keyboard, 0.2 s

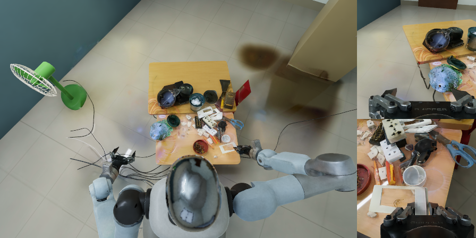R 389 1276 343, -29 85 43, 93 14 35, 27. L -309 1113 290, 19 59 79, 97 0 -23, 104. Camera 1358, 0 92 40, 100 0 0

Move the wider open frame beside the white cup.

R> d2 f3 s8 x12
